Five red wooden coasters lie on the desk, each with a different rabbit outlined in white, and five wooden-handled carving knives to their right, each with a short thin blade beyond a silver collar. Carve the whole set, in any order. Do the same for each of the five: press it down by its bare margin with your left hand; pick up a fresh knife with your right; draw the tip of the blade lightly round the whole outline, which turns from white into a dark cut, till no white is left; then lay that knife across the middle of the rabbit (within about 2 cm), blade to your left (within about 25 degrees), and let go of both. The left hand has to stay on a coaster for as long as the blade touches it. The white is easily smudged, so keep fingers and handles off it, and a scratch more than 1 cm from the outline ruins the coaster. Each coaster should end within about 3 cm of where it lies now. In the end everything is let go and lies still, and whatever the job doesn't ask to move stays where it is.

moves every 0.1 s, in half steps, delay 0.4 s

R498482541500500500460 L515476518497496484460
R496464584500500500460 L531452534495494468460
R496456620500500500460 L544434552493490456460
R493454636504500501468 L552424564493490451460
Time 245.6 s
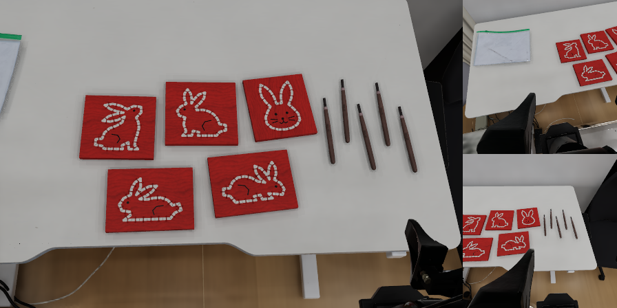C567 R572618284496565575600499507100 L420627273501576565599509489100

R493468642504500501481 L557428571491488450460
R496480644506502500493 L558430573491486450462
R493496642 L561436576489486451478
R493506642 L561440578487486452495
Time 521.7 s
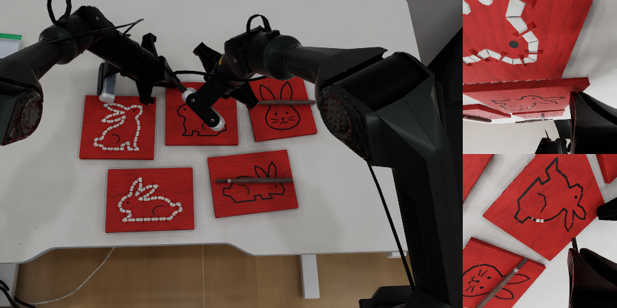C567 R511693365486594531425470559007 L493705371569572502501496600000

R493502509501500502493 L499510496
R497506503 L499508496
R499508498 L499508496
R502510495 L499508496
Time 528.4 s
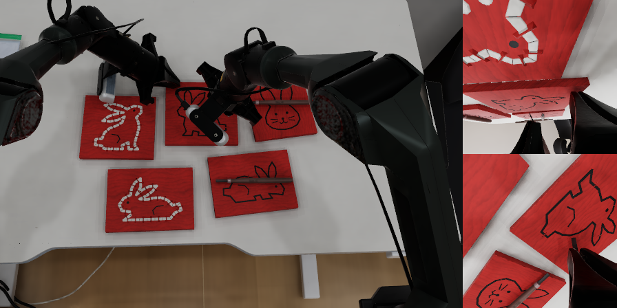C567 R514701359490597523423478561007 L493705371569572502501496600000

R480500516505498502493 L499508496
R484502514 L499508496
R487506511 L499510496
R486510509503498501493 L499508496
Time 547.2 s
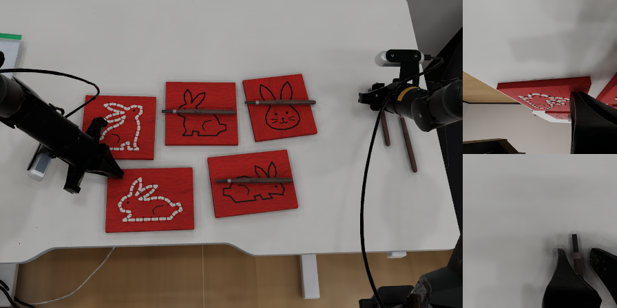C567 R597708378496583556600500508034 L468705320566571475526509596000

L497510497
L497510499
L497510499
L495510498
L497510497
L497510499
R500500500503500501466 L497510499
R500500500503500501466 L497510499
R500500500500500500480 L497510499
R501502496498500501493 L497510497
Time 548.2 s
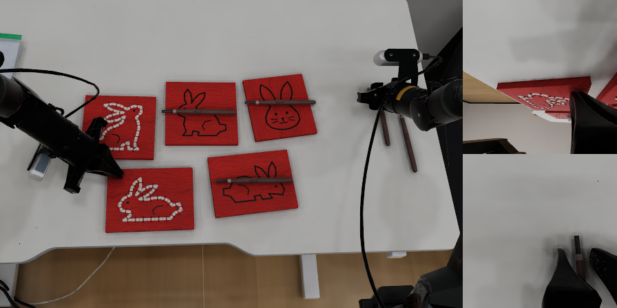C567 R596708379495583556600500509034 L468705320566571475526509596000

R502504495498502501493 L497510497
R502504495498502501493 L497510497
R502502495 L497510497
R501502496 L497510499
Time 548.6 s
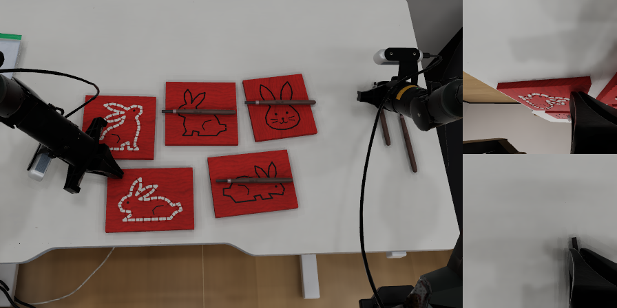C567 R596707379495582557600500509007 L468705320566571475526509596000

R501504496 L497510499
R501502497 L497510497
R501502497 L497510497
R501502497 L497510499
L497510499
L497510499
L497510497
L497510497
L497510497
L497510497
L497510499
R499476498 L497510499
R499450498 L497510497
R510408505502502495493 L497510497
R518368521509504488493 L497510497
R500378523506518494493 L497510497
R477406519498530501493 L497510497
R443450507490538514493 L496510499
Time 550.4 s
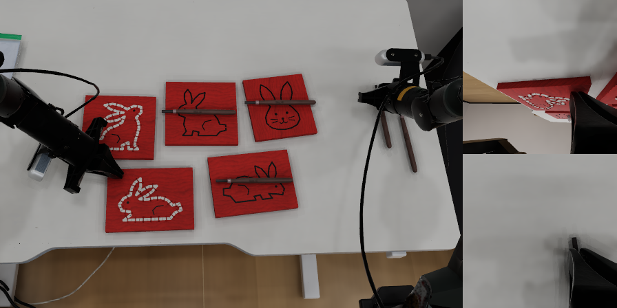C567 R596705377496584554600501507007 L468705320566571475527509596000

R423476498485538522493 L496510499
R411484495486536526493 L497510497
R408482498487536528493 L497510497
R404478498488536527493 L497510499
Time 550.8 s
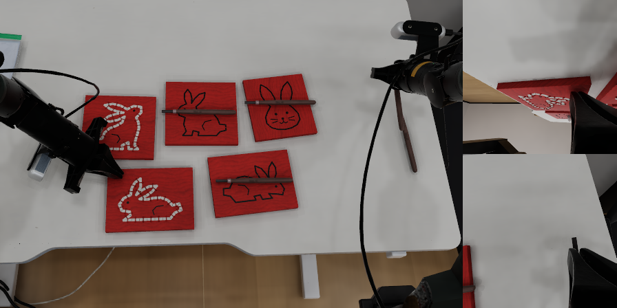C567 R597689379504584554600498495007 L468705320566571475527509596000

R401478497488538526493 L497510497
R401480490487540524493 L497510497
R400480487488540521493 L497510497
R399480478486538520493 L497510499
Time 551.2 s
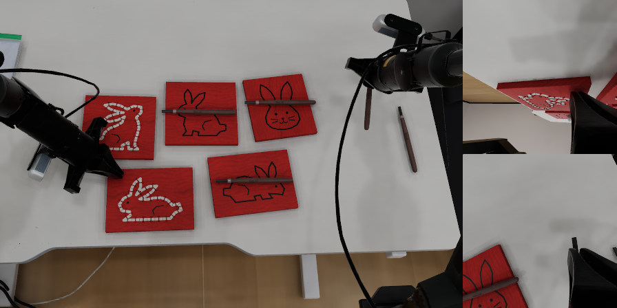C567 R584690376503591542596509473007 L468705320566571475527509596000

R396482475486538520493 L497510497
R388482465482534521493 L497510497
R379484458480534526493 L496510499
R373482452478530529493 L497510497
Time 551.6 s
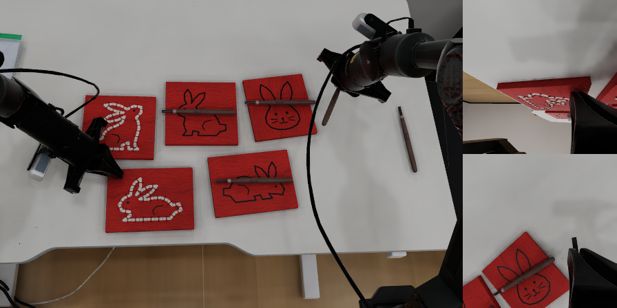C567 R569689372501595531585516450007 L468705320566571475527509596000

R368482449476526530493 L497510497
R364478446475522532493 L497510499
R362476445475520532493 L497510499
R363476442475516532493 L497510497
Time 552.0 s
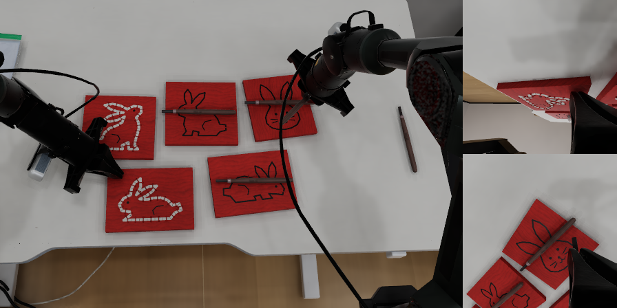C567 R552690364495598518572516432007 L468705320566571475527509596000

R362476440475514532493 L497510497
R364478438475514532493 L497510497
R365480435473514533493 L497510499
R366482433471514532493 L497510499
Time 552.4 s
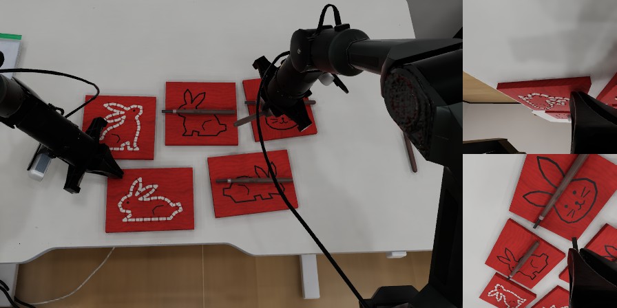C567 R532688355481598505559515421007 L468705320566571475527509596000

R367482430471512532493 L497510497
R368482428469512532493 L497510497
R368484426468512530493 L497510499
R375494421471506525493 L497510497
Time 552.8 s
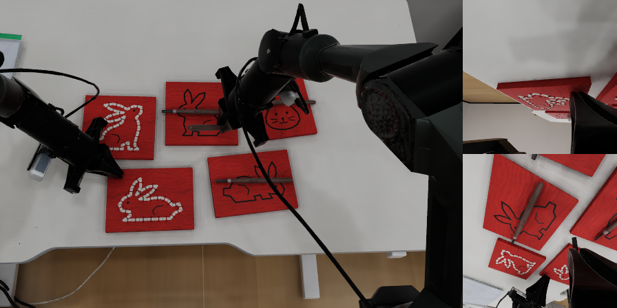C567 R512686344465593493549512414007 L468705320566571475527509596000

R382504417476500521493 L497510497
R408522426485494512493 L497510497
R434536440495490504493 L497510499
R459536461500490500493 L497510497
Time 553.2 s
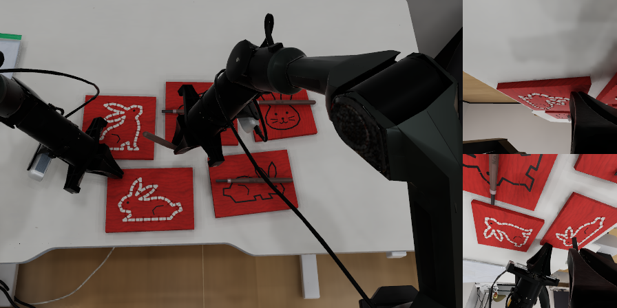C567 R492685332450584480540502409007 L468705320566571475527509596000

R471530478504492499493 L497510497
R478518491504494501493 L497510499
R480508498507496502493 L497510499
R484502503505498502493 L497510499
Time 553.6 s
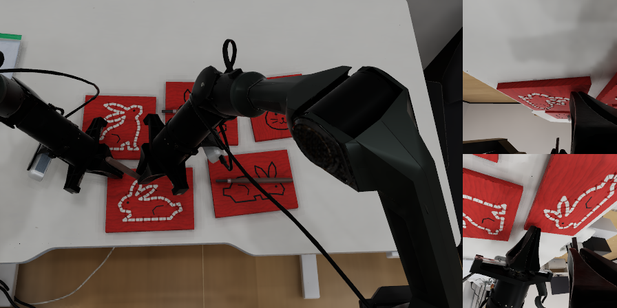C567 R480690319447579470542495409007 L468705320566571475527509596000

R487498505505498502493 L497510497
R487496507 L497510497
R487496507 L497510499
R489496506 L497510497
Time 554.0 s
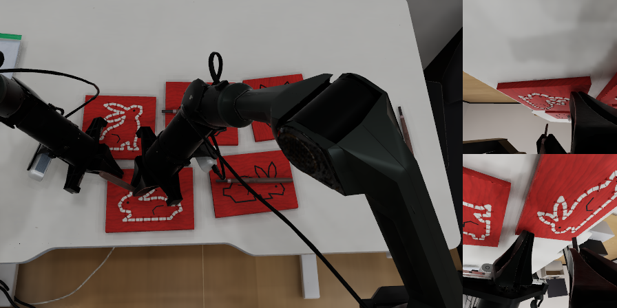C567 R478694316449580469544494411007 L468705320566571475527509596000

R491498505 L497510497
R495500504 L497510497
L497510497
L495510498
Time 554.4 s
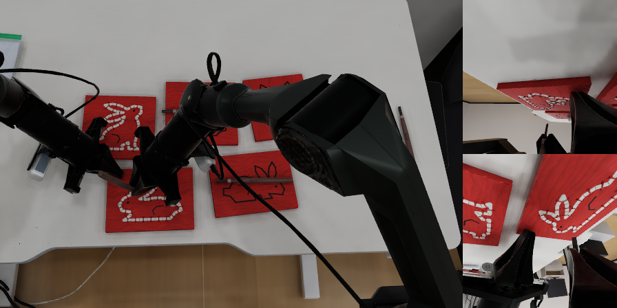C567 R477694317449580469545495411007 L468705320566571475527509596000

L497510497
L497510499
L496510499
L497510497
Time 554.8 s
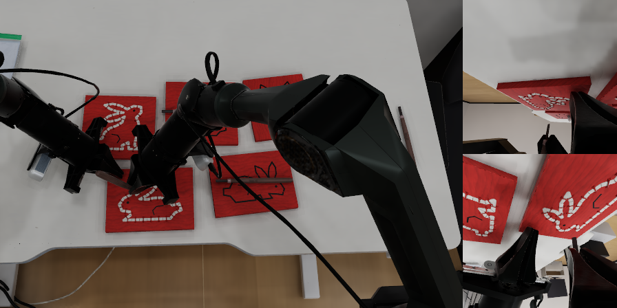C567 R476694317448580470545496411007 L468705320566571475527509596000

R502514495499500496493 L497510499
R504528494496500495493 L497510499
R504528494496500495493 L497510497
R505526496 L497510497
R504524499 L496510499
R502516499 L497510497
R500514500 L497510499
R498514501 L497510497
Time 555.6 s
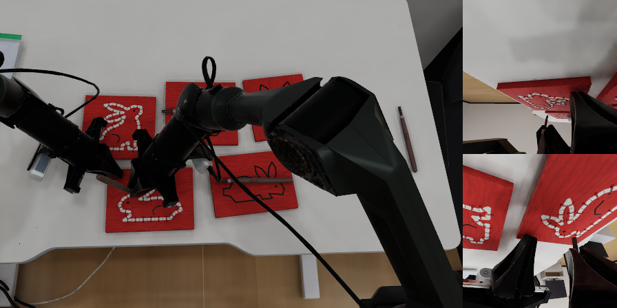C567 R476698316449581469545494411007 L468705320566571475527509596000

R498514501497500499493 L497510497
R500516500 L497510499
R501514497 L497510497
R504512494 L497510499
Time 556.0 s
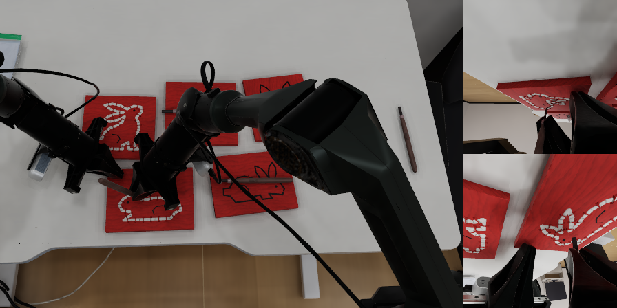C567 R477701316450581469545493411007 L468705320566571475527509596000

R503508497 L497510497
R503506497 L495510498
R503506497 L497510497
R505506496 L497510497
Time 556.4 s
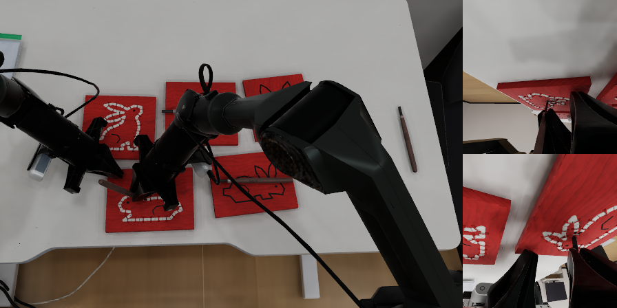C567 R476703317451581468545493411007 L468705320566571475527509596000

R505506496 L497510497
R503506497 L497510497
R503506497 L497510497
R505506496 L497510497
R505506496 L497510499
R503506497 L497510499
R503506497 L495510498
R504504499 L497510497
R503504497 L497510497
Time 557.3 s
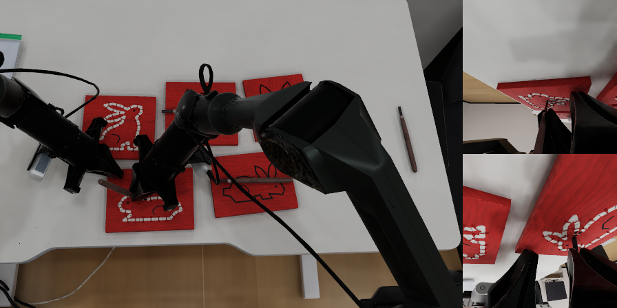C567 R476703317450581468545493411007 L468705320566571475527509596000

R503504497 L497510497
R504504499 L497510497
R504504499 L497510497
R504504499 L497510497
R503504497 L497510499
R502504499 L497510497
R502504499 L497510497
R502504499 L497510497
L497510499
L497510497
R505504502499502498493 L497510497
R506508506 L497510497
R514508510497504497493 L497510497
R519508510497506497493 L497510499
R521508512499506496493 L497510497
R524508513499506496493 L497510497
R527508516501506496493 L495510498
R528506518501508496493 L497510497
R526506520501508496493 L497510497
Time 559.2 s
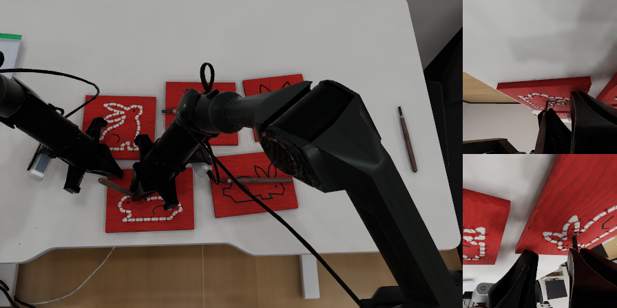C567 R476703317450580467545492411007 L468705320566571475527509596000

R526506520501506496493 L497510497
R527506522502506495493 L497510497
R529506522502506495493 L497510497
R529506522502506495493 L497510497
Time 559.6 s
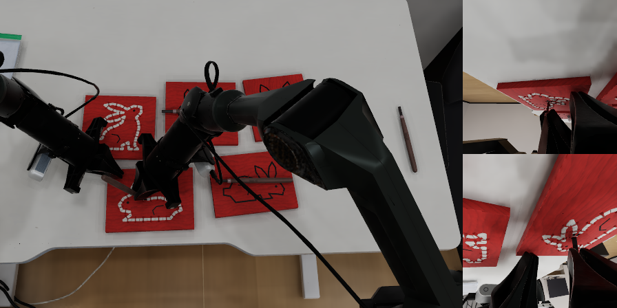C567 R478703317449579467543490410007 L468705320566571475527509596000

R530506524504506494493 L497510497
R528504526504508494493 L495510498
R527504529504508494493 L497510497
R528504531507508495493 L497510497
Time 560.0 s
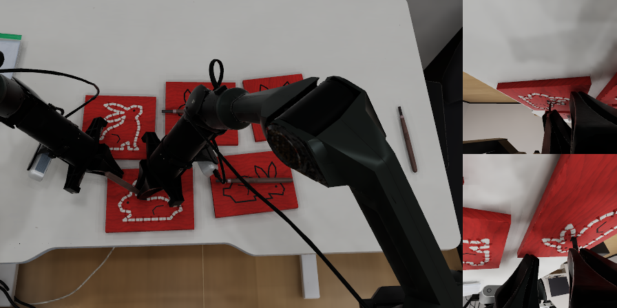C567 R479703318449579466542489410007 L468705320566571475527509596000

R528504532507508495493 L497510499
R527504535507506495493 L497510499
R525504536507508495493 L495510498
R522504533509506495493 L497510497
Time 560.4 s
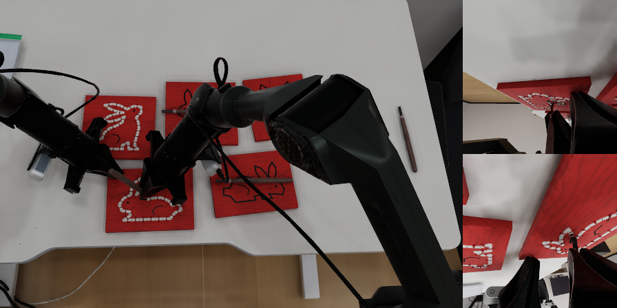C567 R480703319448579466540487409007 L468705320566571475527509596000

R521506529509506497493 L497510497
R518504526509504497493 L496510499
R516504526509504497493 L497510499
R512482523512504498493 L497510497
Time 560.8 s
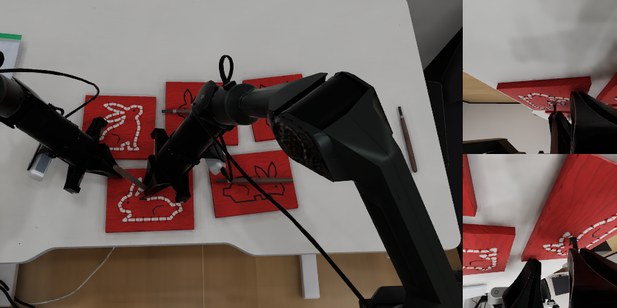C567 R482703320448579466538486409007 L468705320566571475527509596000

R511462519513502500493 L497510497
R500462523513500502493 L495510498
R485462529515498505493 L495510498
R465462533516498509493 L497510499
R450462539517496513493 L497510497
R447472542515496512493 L497510497
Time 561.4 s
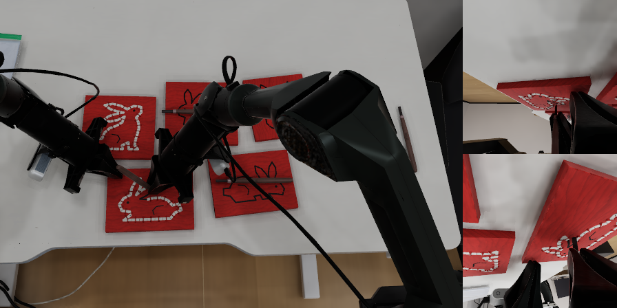C567 R484703320449580469537487408007 L468705320566571475527509596000

R453484534512496511493 L497510499
R466486525509498507493 L497510497
R476486517506498506493 L495510498
R484492514506500504493 L495510498
